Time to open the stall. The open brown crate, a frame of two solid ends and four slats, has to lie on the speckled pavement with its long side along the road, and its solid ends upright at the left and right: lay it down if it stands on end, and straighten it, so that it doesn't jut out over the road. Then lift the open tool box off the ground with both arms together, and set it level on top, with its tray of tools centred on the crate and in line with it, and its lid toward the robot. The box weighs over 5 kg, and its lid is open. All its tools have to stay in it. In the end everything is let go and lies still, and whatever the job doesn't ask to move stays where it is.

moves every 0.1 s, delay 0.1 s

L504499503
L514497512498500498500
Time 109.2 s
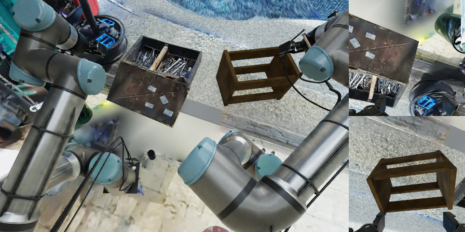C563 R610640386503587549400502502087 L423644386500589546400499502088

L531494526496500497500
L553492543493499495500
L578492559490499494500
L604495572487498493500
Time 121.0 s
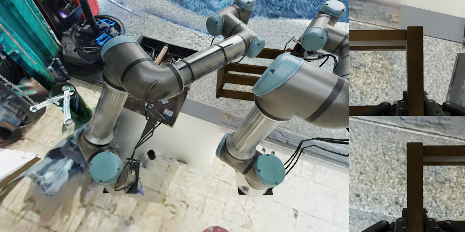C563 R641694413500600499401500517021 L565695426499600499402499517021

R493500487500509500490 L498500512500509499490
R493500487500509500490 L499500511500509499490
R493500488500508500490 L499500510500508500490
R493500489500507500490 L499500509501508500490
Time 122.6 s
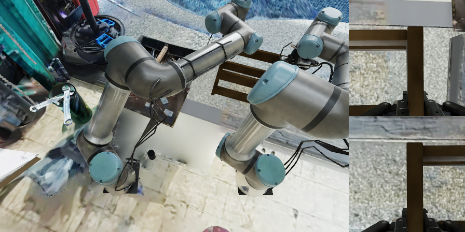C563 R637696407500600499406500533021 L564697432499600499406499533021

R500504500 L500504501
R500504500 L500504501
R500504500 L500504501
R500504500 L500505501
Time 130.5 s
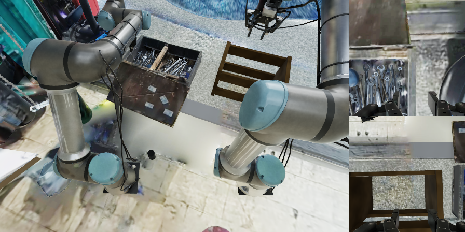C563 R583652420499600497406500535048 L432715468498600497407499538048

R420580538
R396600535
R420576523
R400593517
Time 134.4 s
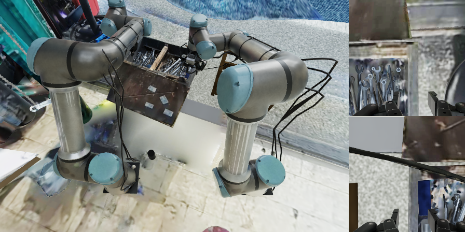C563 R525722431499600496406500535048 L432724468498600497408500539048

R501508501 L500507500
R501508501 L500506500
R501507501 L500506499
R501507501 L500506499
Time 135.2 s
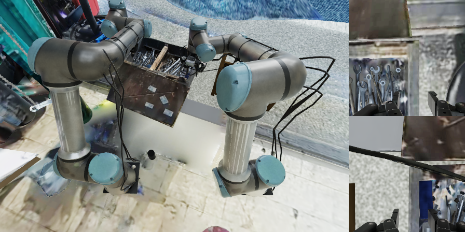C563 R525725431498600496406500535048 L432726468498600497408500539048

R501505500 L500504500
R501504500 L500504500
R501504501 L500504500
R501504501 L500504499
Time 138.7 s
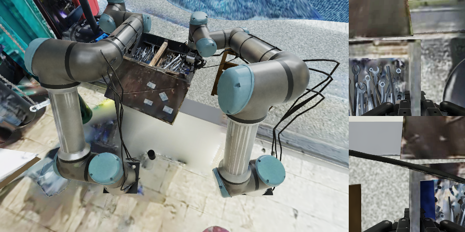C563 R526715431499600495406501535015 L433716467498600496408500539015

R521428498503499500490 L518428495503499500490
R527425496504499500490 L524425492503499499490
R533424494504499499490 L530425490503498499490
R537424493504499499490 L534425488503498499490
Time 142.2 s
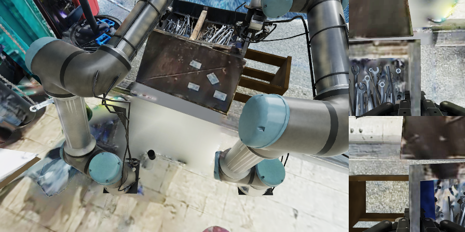C563 R578657415501600500405501533015 L484658448500600501407500536015

R525500494 L523499493
R525500494 L523499493
R525500494 L523499493
R525499494 L523499493
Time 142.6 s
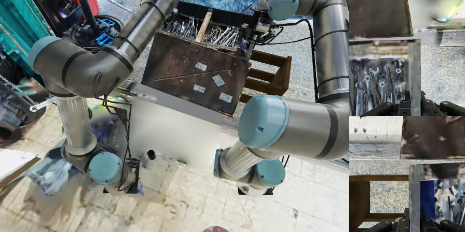C563 R584658413501600500405500532015 L490659446500600501407500536015

R525499494 L523499494
R525499494 L523499494
R525500495 L523499494
R525500494 L523499494
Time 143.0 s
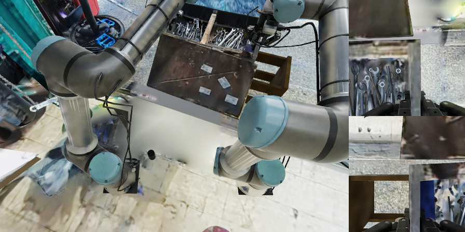C563 R589659411501600500405500532015 L496660444500600501407500536015

R525500494 L523500494
R525500494 L523500494
R525500494 L523501494
R525500494 L524501494
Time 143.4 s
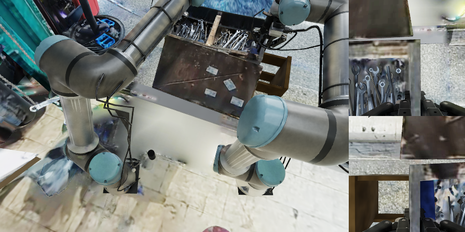C563 R595660409500600500405500532015 L501660442500600501407500536015

R525500494 L524501494
R525500494 L524501494
R525500494 L524501494
R525500494 L524501494
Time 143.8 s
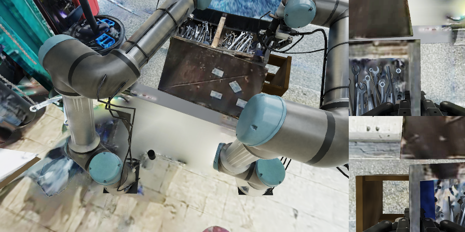C563 R601661407500600500405500533015 L507661441500600501407500536015

R525500495 L523501494
R525500495 L523501494
R525499495 L524501494
R525499494 L524501494
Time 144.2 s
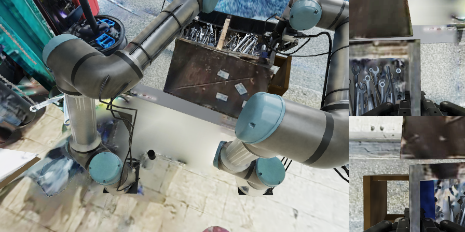C563 R606662406500600500405500532015 L512662439500600501407500536015

R525499494 L524501494
R525500494 L524501494
R525500494 L524501494
R525500494 L524500494
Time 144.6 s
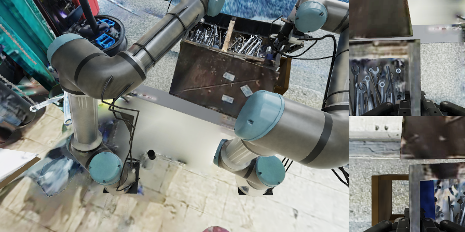C563 R612663404500600500405500533015 L518663437500600501407500536015

R525500494 L524500494
R526500495 L524500494
R526500495 L524500494
R526500495 L524500494
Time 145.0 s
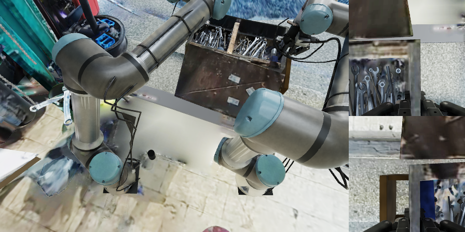C563 R617664402500600500405500532015 L524664435500600501407499536015

R525499494 L524500494
R525499494 L524500494
R525499494 L524500495
R525500494 L524500495
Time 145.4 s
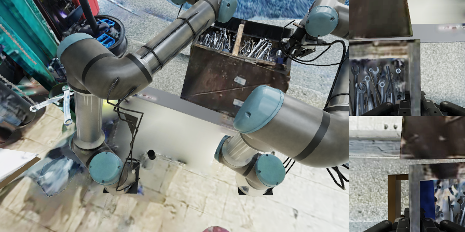C563 R623665400500600500405500533015 L529665433500600501407499536015

R526500494 L524500495
R526500494 L524500494
R526500494 L524500494
R526500494 L524500494
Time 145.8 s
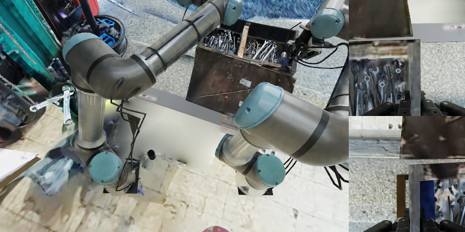C563 R629666398500600500405500532015 L535666431500600501407499536015

R526500494 L524500494
R526500494 L524501495
R525501495 L524501495
R524501495 L523501495
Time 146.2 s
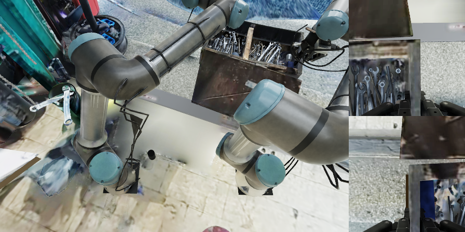C563 R634666396500600501405500533015 L540667429500600501407499536015

R523502495 L522501495
R522502496 L520501495
R520502496 L519501496
R518501497 L516500497
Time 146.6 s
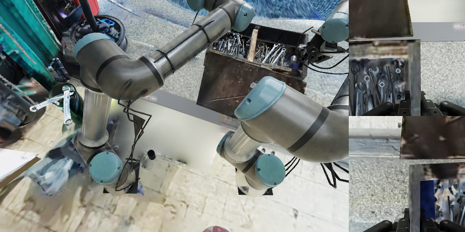C563 R639667395500600501405500533015 L545669428500600501407499536015

R516502498 L514501497
R514503498 L512502498
R512503499 L511502498
R511503499 L510502499
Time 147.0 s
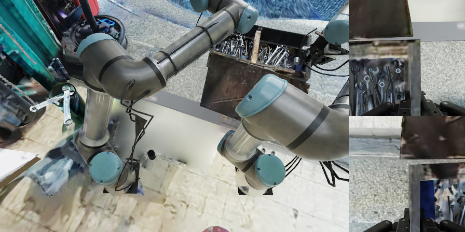C563 R642669394500600501405500533015 L548670427500600501407499536015

R510503499 L509502499
R508502500 L507501499
R507502500 L505502500
R505503501 L504502500
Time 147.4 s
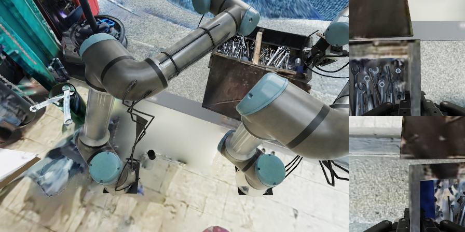C563 R644670393500600501405500533015 L550671427500600501407499536015

R504503501 L503503500
R504504501 L502503500
R503503501 L502503500
R503503501 L501503500
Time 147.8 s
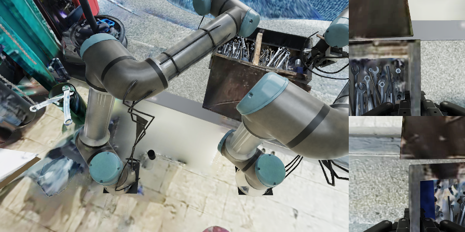C563 R644671393500600501405500533015 L551672426500600501407499536015

R503502501 L501502500
R503502502 L501501500
R503502502 L501501500
R503502502 L501500500
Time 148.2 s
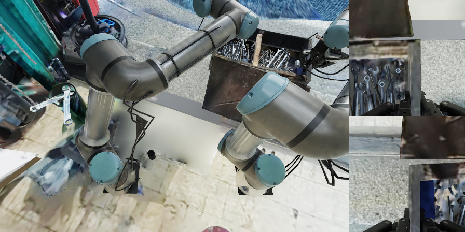C563 R645672393500600501405500533015 L551674426500600501407499536015

R503502502 L501500500
R503501502 L501500500
R503501501 L501500500
R503501501 L501500501
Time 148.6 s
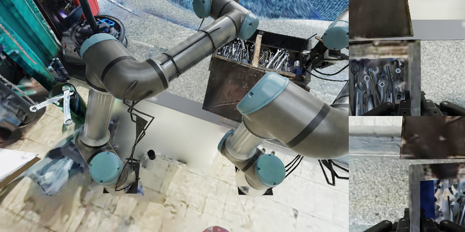C563 R645673393500600501405500533015 L551675426500600501407499536015

R503501501 L501500500
R503501501 L501500501
R503500502
R503499502 L501498501
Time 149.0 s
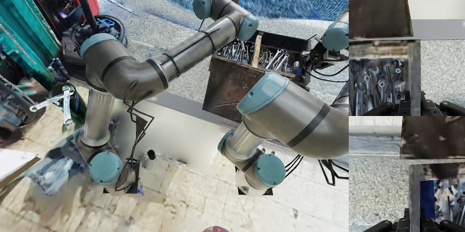C563 R645674393500600501405500533015 L551675426500600501407499536015

R502499502 L501498500
R502498502 L501498500
R502498501 L500498500
R502498501 L500498500
R502498501 L500498500
R502498501 L500498500
R502497501501500499534 L500497500501499499534
R502497501501500499534 L500497500501499499534
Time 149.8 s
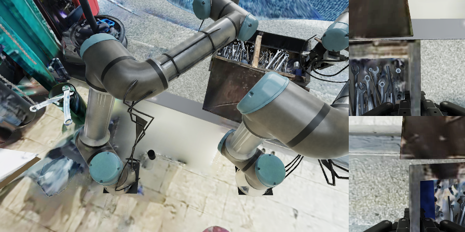C563 R645675393500600501405500533015 L551675426500600502407499536015

R502490501501500499534 L500491500501499499534
R502484501501500499534 L500484500500500500534
R501469500501500500530 L500469500500500500530
R500457500500500500514 L501457499500500500515
